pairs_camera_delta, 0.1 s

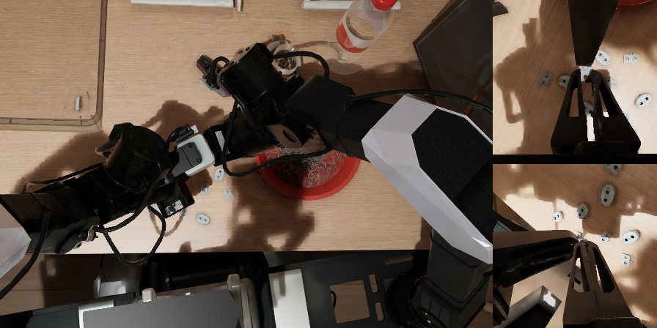R -55 -11 772, -64 30 71, 68 -21 70, 1. L -76 1 771, 51 -22 83, 47 88 -5, 8. Camera 850, 8 -11 -99

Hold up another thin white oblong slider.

R: position x=-2 y=+2 z=-1 rotation rx=+0.4 ry=-0.1 rz=+0.8 grip=-1 | L: position x=+1 y=+0 z=-1 rotation rx=+0.1 ry=+0.3 rz=+0.1 grip=-5
